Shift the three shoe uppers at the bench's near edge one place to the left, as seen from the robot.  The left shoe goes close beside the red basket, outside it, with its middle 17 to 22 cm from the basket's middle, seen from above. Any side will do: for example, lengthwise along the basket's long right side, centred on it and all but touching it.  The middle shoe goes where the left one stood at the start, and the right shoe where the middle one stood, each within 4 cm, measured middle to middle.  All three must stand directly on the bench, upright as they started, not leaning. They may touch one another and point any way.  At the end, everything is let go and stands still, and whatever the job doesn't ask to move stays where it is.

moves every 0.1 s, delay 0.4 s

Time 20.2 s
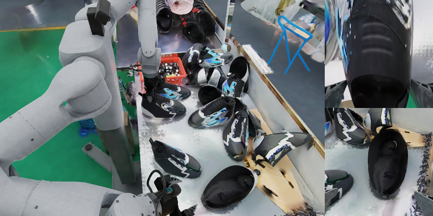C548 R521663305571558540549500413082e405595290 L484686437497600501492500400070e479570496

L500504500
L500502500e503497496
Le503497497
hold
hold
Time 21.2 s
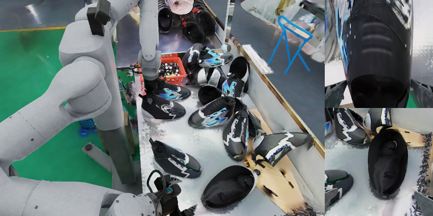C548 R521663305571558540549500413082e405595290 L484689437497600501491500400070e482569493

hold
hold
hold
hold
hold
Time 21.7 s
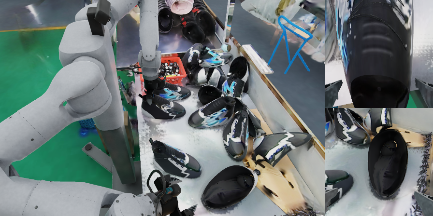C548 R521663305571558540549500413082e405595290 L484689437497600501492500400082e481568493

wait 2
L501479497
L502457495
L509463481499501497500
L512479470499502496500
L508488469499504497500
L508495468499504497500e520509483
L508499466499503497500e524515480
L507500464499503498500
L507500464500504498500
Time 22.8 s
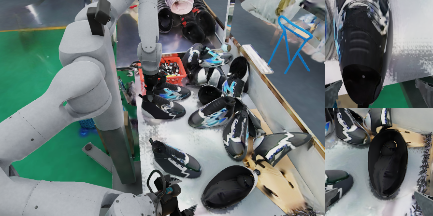C548 R521663305571558540549500413082e405595290 L486675427499600500490500401082e483562489

L508501463499504497500
L507501464499503497500e519513473
L507500465500503498500e517514473
L506500463499503498500
L507500463499503497500
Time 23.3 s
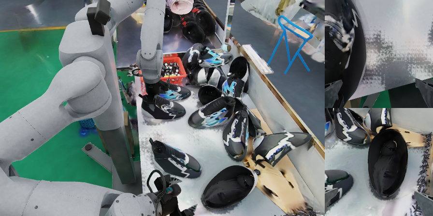C548 R521663305571558540549500413082e405595290 L490675410504600499484499401082e493566476

L507500464499503497500
L508500463499503497500
L507500465499503498500
L507500464499503498500
L507501464500503497500
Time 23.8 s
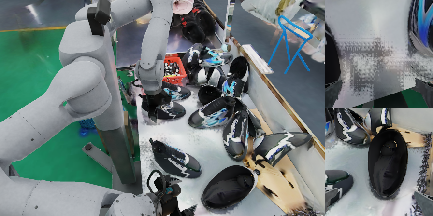C548 R521663305571558540549500413082e405595290 L494675392509600498480500402082e501571461

L506501467500503498500e504511472
L503500479e502509484
L503500482499501499500
L503500482
L503500483500501499500
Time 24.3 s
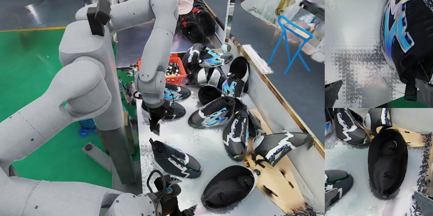C548 R521663305571558540549500413082e405595290 L497675375514599497475500403082e504574446

L502500486500501499500
L501500489
L501500491500501499500
L501500493
L501500493
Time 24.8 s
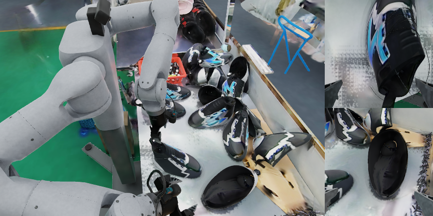C548 R521663305571558540549500413082e405595290 L499675367516599496473500404082e504576439

L501500493
L501500493499501500500
L501500494
L500500497
hold
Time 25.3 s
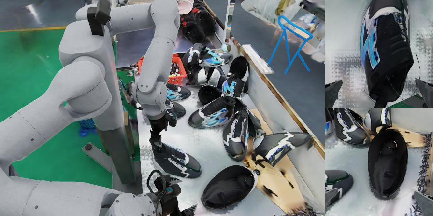C548 R521663305571558540549500413082e405595290 L500675363517599496473500404082e504577436

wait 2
L497513497
L495524496
L493527499
L495521499
L497515499
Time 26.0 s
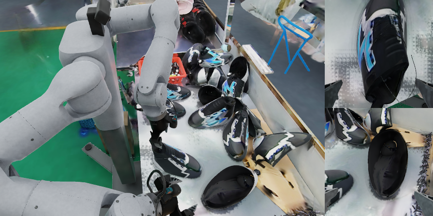C548 R521663305571558540549500413082e405595290 L500677361517598494472499404082e504578434

L499512500
L500511501
L500510501
L501509500
L501508500
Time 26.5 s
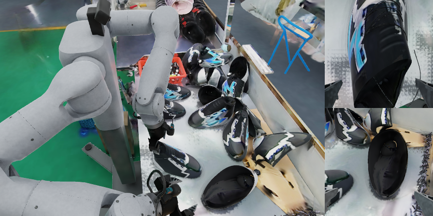C548 R521663305571558540549500413082e405595290 L497686361516598494471499404082e504583431

L501507501
L500507501
L501507501
L501505501
L501502501
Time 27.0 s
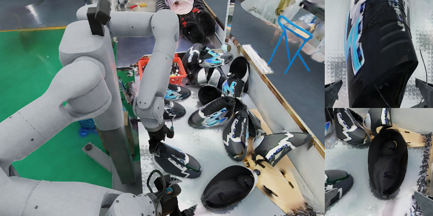C548 R521663305571558540549500413082e405595290 L497690361516599494471499404082e504585430

hold
hold
hold
L500500500500499500460
L500500500500499500460
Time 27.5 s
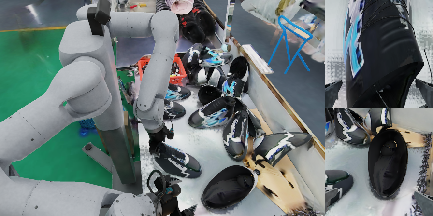C548 R521663305571558540549500413082e405595290 L497692361516598495471499404082e504585429

L500500500500500500460
L500500500500500500460
L500500500500500500460
hold
hold
hold
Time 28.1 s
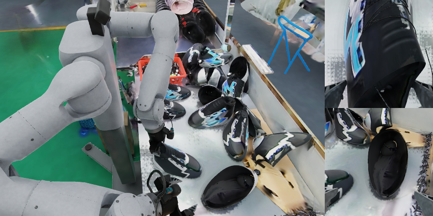C548 R521663305571558540549500413082e405595290 L498692361517598495472500404072e504585429

hold
L500494500
L500488500
L500479503
L499473508
L500482505
L502493501
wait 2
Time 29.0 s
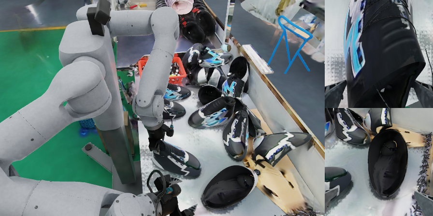C548 R521663305571558540549500413082e405595290 L497685362516599495472500404072e504582431

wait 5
L496499515500499500490
L492498529500498500490
L492499532501498500490
L492499532501497500490
L491499534500497499490
L492499533500498500490
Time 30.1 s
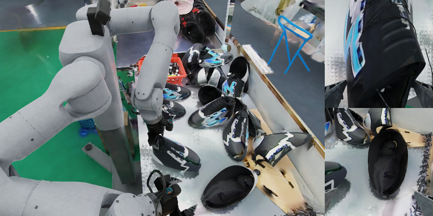C548 R521663305571558540549500413082e405595290 L495683368516599495474499404072e504579436

L491499533500498500490
L492499534500497500490
L491500533500497500490
L492499532500497500490
L491499534500497500490
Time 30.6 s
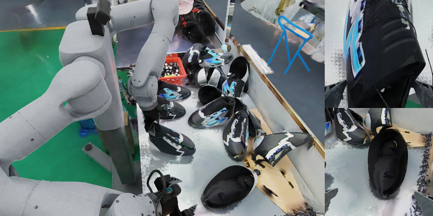C548 R521663305571558540549500413082e405595290 L491682384517598496478500403072e504575449

L492500532500497500490
L495501519
L498508510
L499514507
L497516508
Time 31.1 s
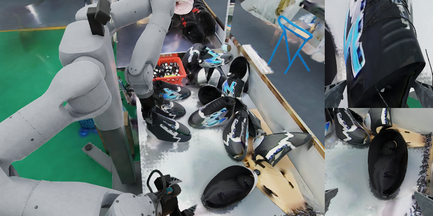C548 R521663305571558540549500413082e405595290 L487682401517598497482500402072e501572460

L498514506
L498512503e503501490
L499510501e503499488
L501507501
L501507501
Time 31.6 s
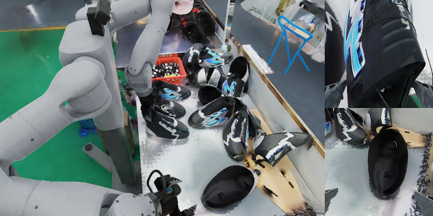C548 R521663305571558540549500413082e405595290 L486687405517598497483500401072e501573463

L500507500
L500507500
L500507500e502500491
L500505500e502499492
L501502501
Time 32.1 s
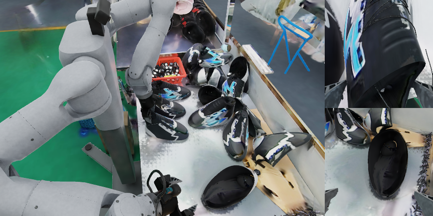C548 R521663305571558540549500413082e405595290 L486690405517598497483500401072e502574460

hold
hold
hold
hold
hold
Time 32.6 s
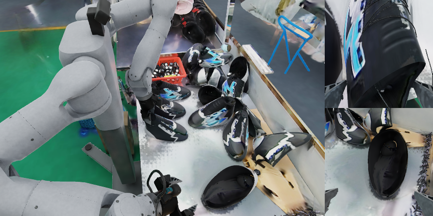C548 R521663305571558540549500413082e405595290 L486692405517599497483500402071e502574458

L501501500500499500514
L501501500500499500512
L501500500500499499510
hold
L497500500
L497500500
L497500500
L497500500
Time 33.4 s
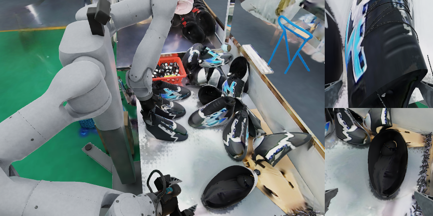C548 R521663305571558540549500413082e405595290 L487692405518598497484500401082e502574458

L497500500
L497500500
hold
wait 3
L500478500
L500455500
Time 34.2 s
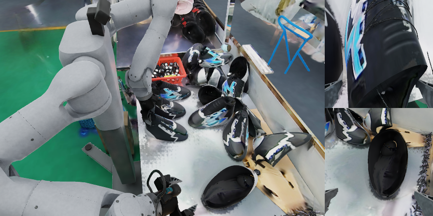C548 R521663305571558540549500413082e405595290 L486692405518598497484500401082e501572460

L504443497
L505443497e480477535
L505465497e487493526
L503488496
hold
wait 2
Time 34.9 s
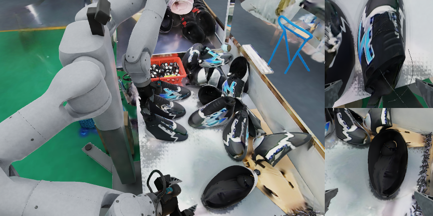C548 R521663305571558540549500413082e405595290 L486670405518598497484500401082e496563468

hold
hold
hold
hold
hold
